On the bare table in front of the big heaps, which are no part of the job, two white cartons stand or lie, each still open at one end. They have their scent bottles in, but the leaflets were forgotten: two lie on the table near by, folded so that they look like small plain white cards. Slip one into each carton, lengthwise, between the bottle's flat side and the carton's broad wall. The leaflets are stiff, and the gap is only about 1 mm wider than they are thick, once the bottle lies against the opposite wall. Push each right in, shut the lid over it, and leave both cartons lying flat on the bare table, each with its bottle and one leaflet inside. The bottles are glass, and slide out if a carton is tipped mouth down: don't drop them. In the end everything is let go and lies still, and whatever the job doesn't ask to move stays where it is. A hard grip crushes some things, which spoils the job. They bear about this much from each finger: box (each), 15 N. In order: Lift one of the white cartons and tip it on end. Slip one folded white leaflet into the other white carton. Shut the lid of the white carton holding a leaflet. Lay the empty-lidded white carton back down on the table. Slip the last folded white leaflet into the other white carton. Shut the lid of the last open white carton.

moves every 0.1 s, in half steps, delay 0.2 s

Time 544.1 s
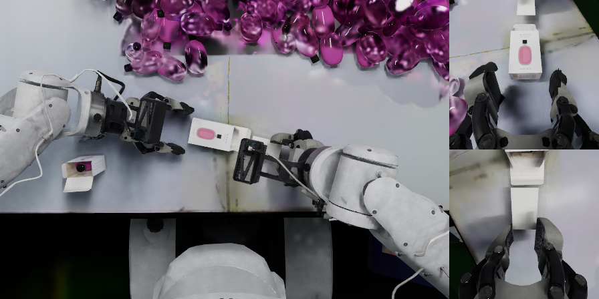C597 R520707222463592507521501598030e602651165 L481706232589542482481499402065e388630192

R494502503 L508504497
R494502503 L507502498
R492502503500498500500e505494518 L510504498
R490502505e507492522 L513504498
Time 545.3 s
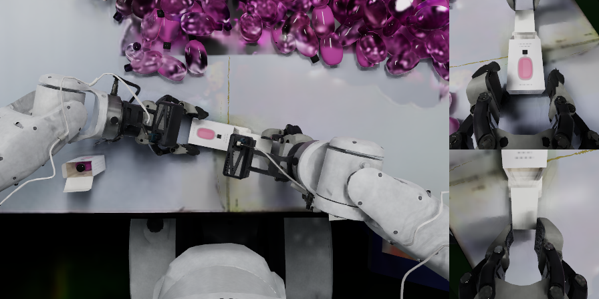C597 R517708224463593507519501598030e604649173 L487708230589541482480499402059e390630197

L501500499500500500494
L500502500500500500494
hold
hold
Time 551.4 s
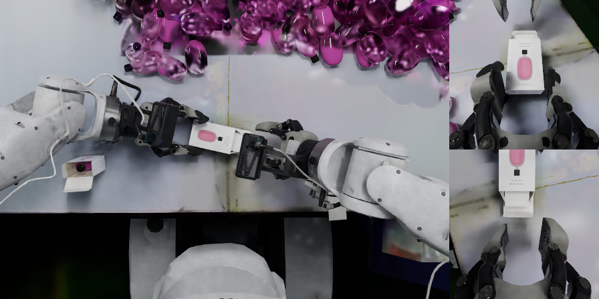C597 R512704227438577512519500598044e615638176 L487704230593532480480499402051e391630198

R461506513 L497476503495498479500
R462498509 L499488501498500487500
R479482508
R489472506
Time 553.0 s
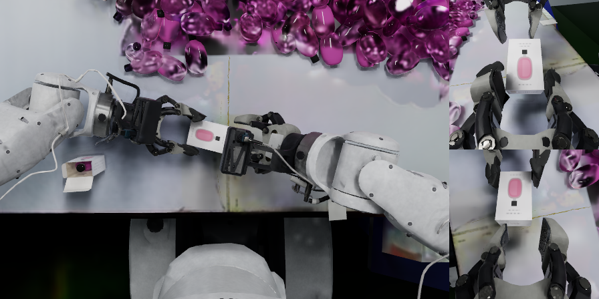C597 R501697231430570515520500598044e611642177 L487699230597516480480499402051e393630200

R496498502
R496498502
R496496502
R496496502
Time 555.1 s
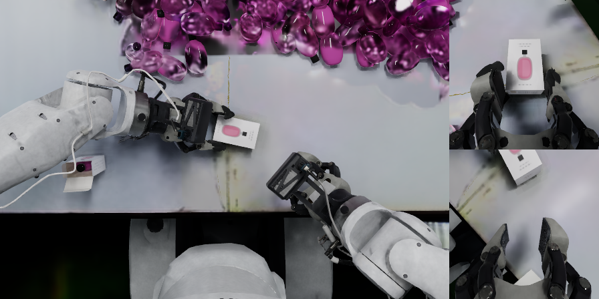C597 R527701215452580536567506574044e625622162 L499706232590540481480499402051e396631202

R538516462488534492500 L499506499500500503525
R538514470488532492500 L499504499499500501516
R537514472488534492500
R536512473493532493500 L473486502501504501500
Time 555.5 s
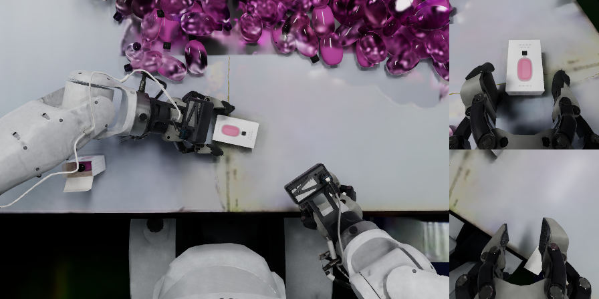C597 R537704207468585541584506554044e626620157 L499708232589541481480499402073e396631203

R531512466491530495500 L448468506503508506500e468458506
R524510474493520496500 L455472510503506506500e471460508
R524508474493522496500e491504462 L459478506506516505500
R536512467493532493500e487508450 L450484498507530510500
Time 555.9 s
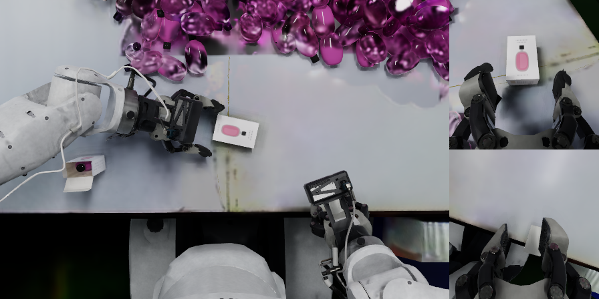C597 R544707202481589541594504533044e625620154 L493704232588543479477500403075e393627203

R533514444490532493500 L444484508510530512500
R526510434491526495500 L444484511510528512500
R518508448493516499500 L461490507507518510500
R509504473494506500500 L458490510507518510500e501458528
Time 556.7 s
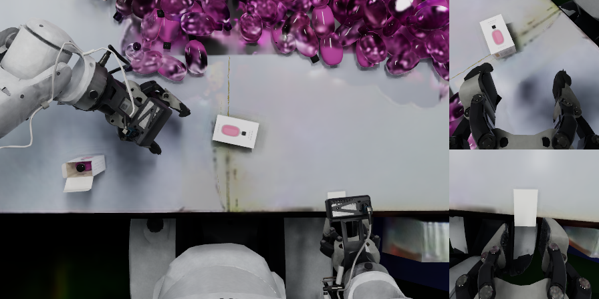C597 R552709189495592538599501510044e621619136 L474697232568557454442504419075e392612213

Re480500463 L441482508509532514500
Re474500451 L444484505510530512500e515444528
Re467500442 L446486505512530514500e517444526
Re462498432 L446488499511534515500
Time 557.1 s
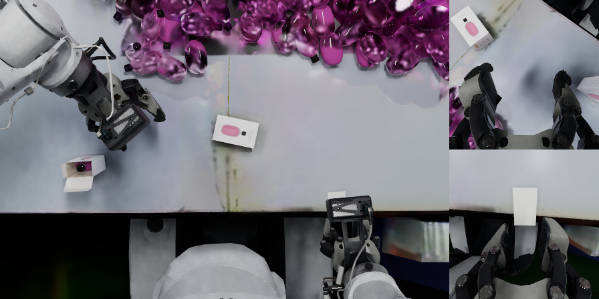C597 R552710189496592538600501510044e620619135 L462693232551566444424503435075e393603217

Re455498423 L452488499510534512500
Re447498413 L445488492510532510495
Re438498402 L437490485510532507495
Re432496394 L459494489507518504500
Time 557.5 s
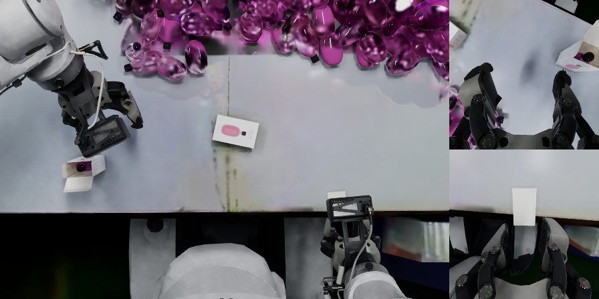C597 R553709189496592538600501510044e620619135 L451691232530574440410500456074e395594221

Re425496384 L468498484507516501500e497470497
Re417496377 L462502479507522501500e497468497
Re411496369 L462500479507520504500
Re405494364 L478500488504510501500
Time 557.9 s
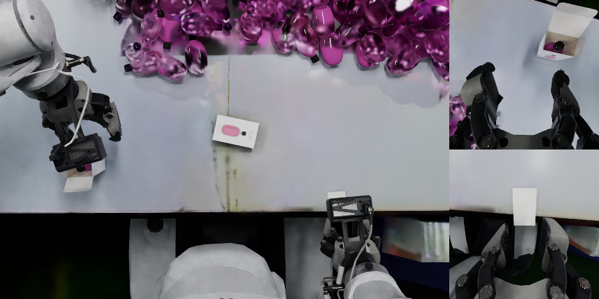C597 R553709189496592538600501510044e620619135 L442690228518578440404500471071e394588220

Re400494358 L484500488503510500500
Re395494351 L481502488504512501500
Re391494347 L484502488504510501500
Re388492344 L487502491503508503500
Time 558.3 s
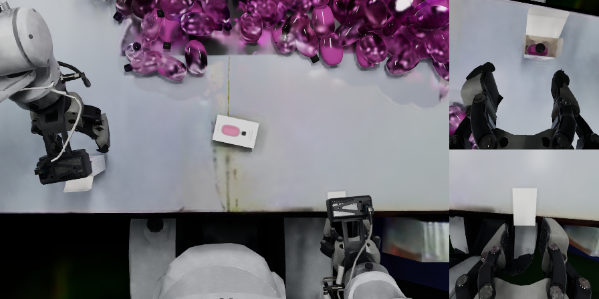C597 R553709189496592538600501510044e620619135 L437690225512580441402500481071e393585219

Re383492340 L490502493501506501500
Re380492338 L488502495503506500500
Re377492335 L488500495503506500500
Re375492332 L490500493501506501500
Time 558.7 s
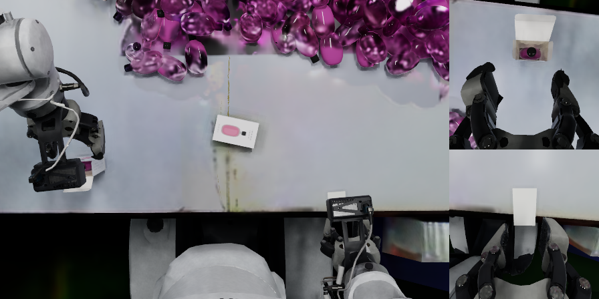C597 R553709189496592538600501510044e620619135 L435691223508581442401500486071e392584218

Re373492331 L491502495503506503500
Re373492331 L494502497
Re373492331
Re373492331
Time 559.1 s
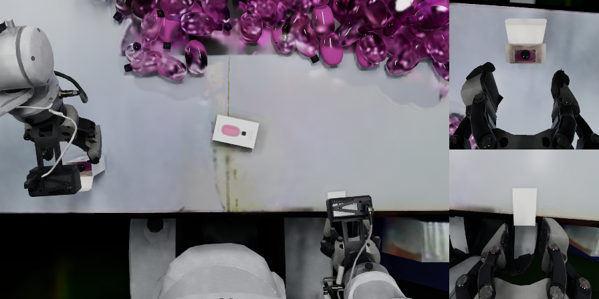C597 R553709189496592538600501510044e620619135 L434691222505582443400499491071e391583218

Re373492331
Re373492331
Re373492331
Re373492331
R499512499499502499500 L501518487500502500495
R499520499 L503532476500502500495
R500518500e475514466 L505526474499502499495
R500512500e473506459 L503522479499502499495
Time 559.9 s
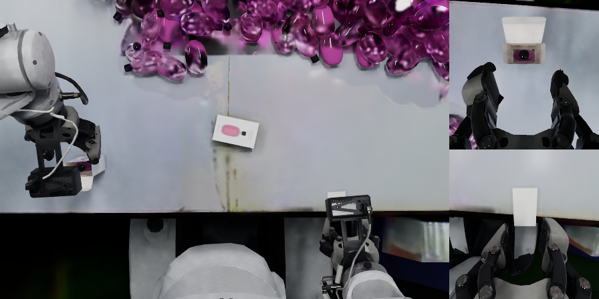C597 R552711189496593537600500509044e619620133 L433693221504583444400499491068e391584218

R504508496 L502522483499500499495
R503506497 L502520483
R503504500e479502470 L501512490
Re472500460 L502510491
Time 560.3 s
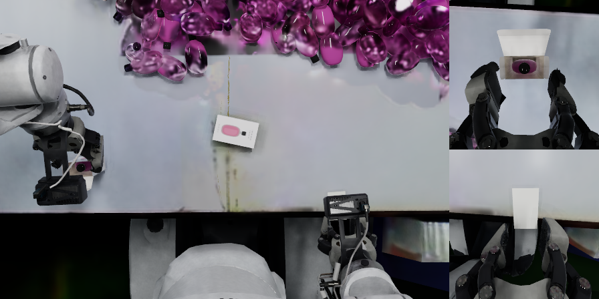C597 R552713189496593537600500509044e615621128 L434698217504582444400499492062e391587218

R504504496 L502510491
R501504499 L502510491
Re473500470 L502510491
Re466498457 L502510491
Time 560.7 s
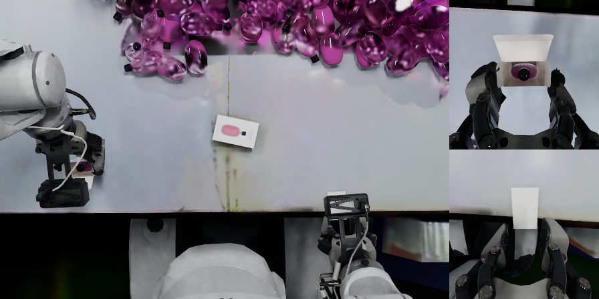C597 R552713189496593537600500508044e612621124 L434700215504582443400499492061e391588218

R504502496 L504510493
L504508493
L504504496500500500495
Re479500478 L503502497500500500495
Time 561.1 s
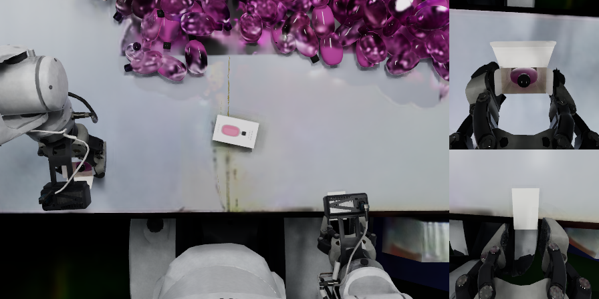C597 R552713189496593537600500508044e609621120 L434702214504582443400499492061e391589218

Re482500481 L503500497499500499495
L501500499499500499495
L503500500499500499495
L501500501500500500495
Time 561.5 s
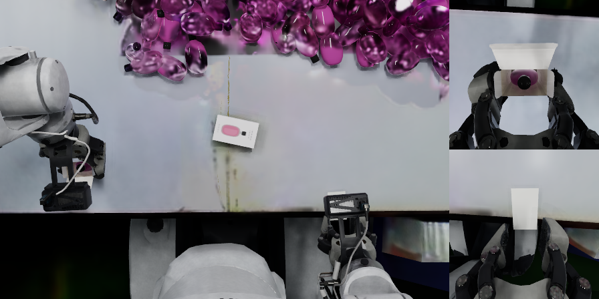C597 R552713189497593537600500508044e607621118 L434702214504582443400499492055e391589218

L500500500500500500495
hold
hold
hold
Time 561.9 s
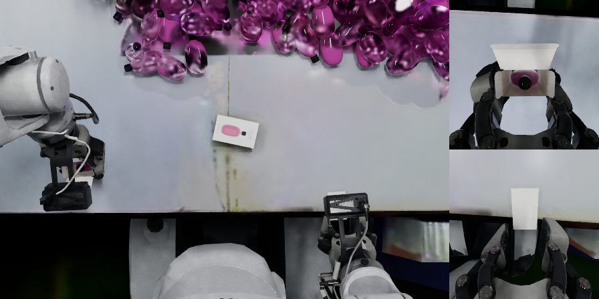C597 R552713189497593537600500509044e607621118 L434702214504582443400499492051e391590218

L500500500500500500508
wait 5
R500502500 L499492499507486501500
L499486499517472502500
R500502500501502499495 L499484499519468504500
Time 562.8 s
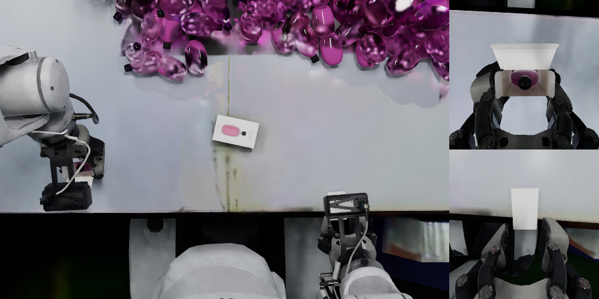C597 R552713189497593537600500509044e606621117 L434702214505583444401499490051e390589216

R499500501501502499495e479500481 L501488499517468505500
R497500500500500500495e478498480 L501492499517468505500
R501500499499500501495 L503492494517468505500
R501500499500500500495 L503494494517466505500
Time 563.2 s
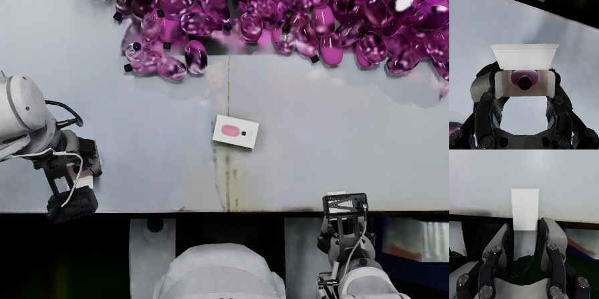C597 R552714189497593538600499508040e605621116 L433700214513590458406498467051e380588206

R501500501501500499495 L504496496516468506500e476496456
R499500499500500500495 L504498496515468511500e483496468
R499500499499500501495 L503496497513468512500
R500500500499500501495e484498485 L506498497515470511500
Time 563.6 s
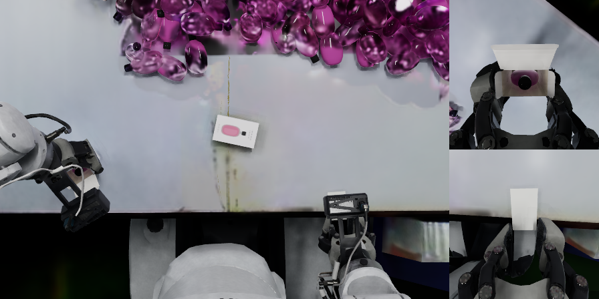C597 R552714189497593538600499508033e604621115 L433699215516595474417499444051e374589195

Re484498485 L506500497515470511500
L508500497512468511500
L508502500512468514500e505498510
R500500500500500500508 L509504502511470515500e511498526
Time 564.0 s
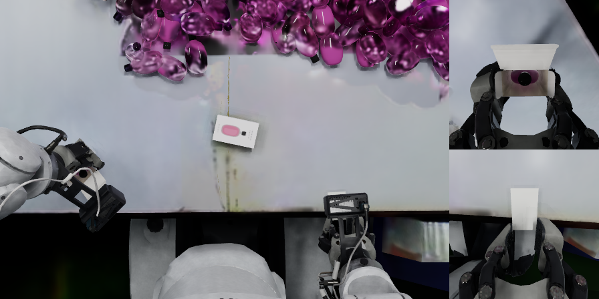C597 R552714189497593537600500508030e602621113 L433699215511599488434499425051e371590190

L506504503509470517500
L507504504509470517500
L511506502508470515500
L510506507508470515500
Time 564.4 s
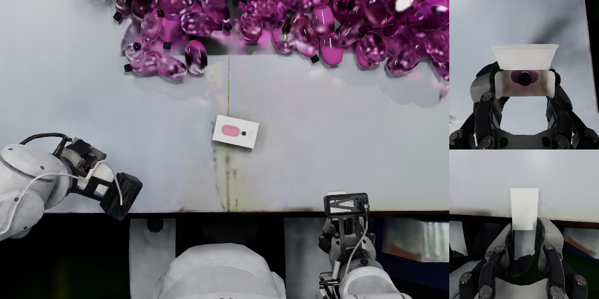C597 R552714189497593537600500508030e602620113 L434700216501600498455499411051e374591194

L510506507506470517500
L509510508505470518500
L508512512503470517500
L508512512503470517500
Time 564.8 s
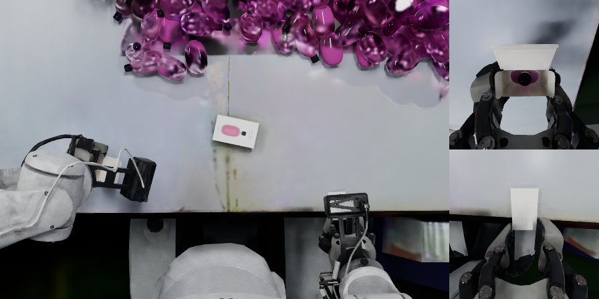C597 R552714189497593537600500508030e602620113 L435701218488599502478499402051e379595203

L509512514504470520500
L516514509502480513500
Re493498493 L522518509502492504500
Re493498493 L520520505
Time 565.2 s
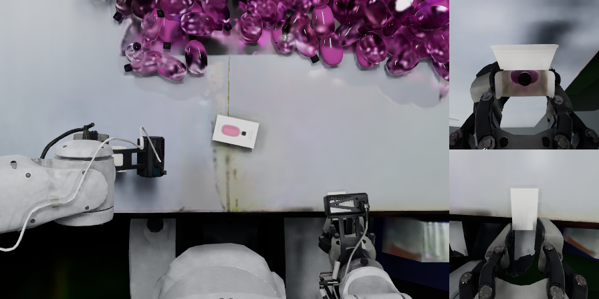C597 R552714189497593537600500508030e602620113 L436704220474597500500500400051e387600212

L519522504e529500527
L516520501e529496527
L510516501
L510514501
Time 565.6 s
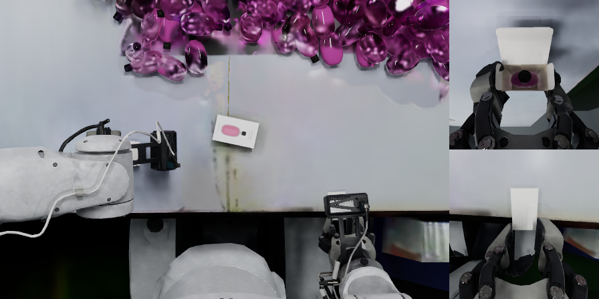C597 R552714189497593537600500508030e601620112 L441708220474596500502501400051e392603217

L507510501
L506508500e515490514
L507508501e518488516
L506506503
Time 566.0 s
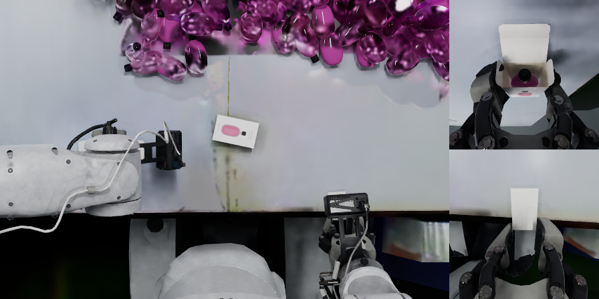C597 R552714189497593537600500508030e601620112 L442710220473596500502501400051e396603219

L507508504
L509508502
L507506501
L504502501e509492508
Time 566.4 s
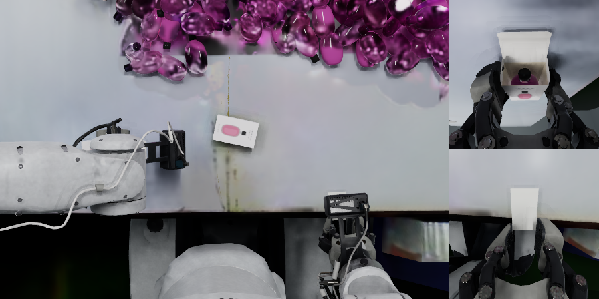C597 R552714189497593537600500508030e601620112 L444711221473596500502501400051e398602222

Le507490507
hold
hold
hold
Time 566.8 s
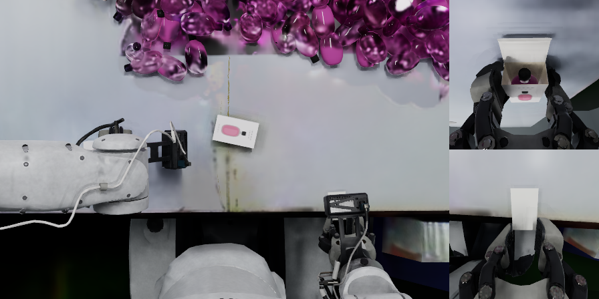C597 R552714189497593537600500508030e601620112 L444712221473596500502500400051e400602223

hold
R499500513 L500500500500500500516
R500498527 L500500500500500500516
R499496537 L500500500500500500510
R499496540
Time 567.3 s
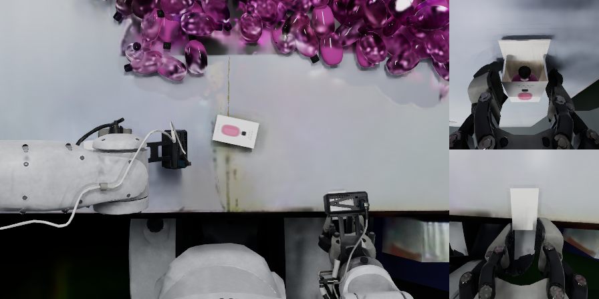C597 R552714190497593537600500508030e601622113 L444712221473596500502501400060e400602222

R500496541 L497498500499500483500
R500496538 L496494499500500467500e433466457
R499494537 L487490496500500465500e421464441
R499494537 L487490496499500463500
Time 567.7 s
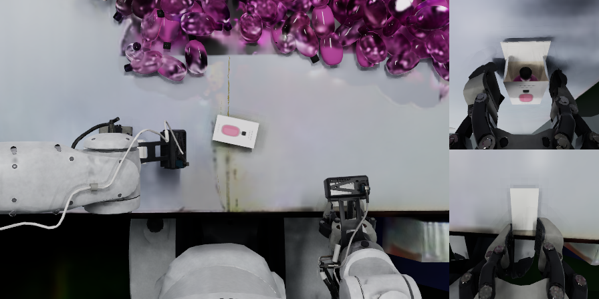C597 R552713197497593537600500508030e600627116 L445712221482598500502500400066e395600220

R499492537 L486492498499498463500
R499490537 L484492499500498465500
R497490535 L486494498500498465500
R496488537 L486496498500498465500
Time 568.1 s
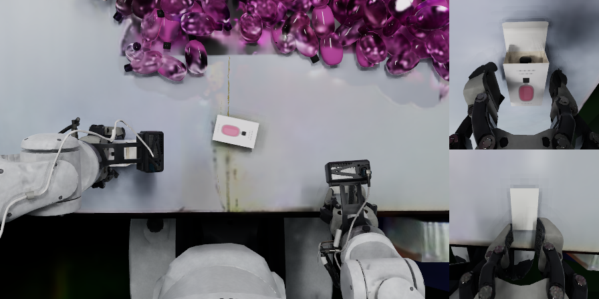C597 R552712203497593537600500508030e600633120 L443710221511599500501500400066e381594206

R472484539503484500500 L487498499500498465500
R449480543503470500500 L487498499500498465500
R438478538501464501500 L484500496500498465500
R435478532501462501500 L483502498499498466500
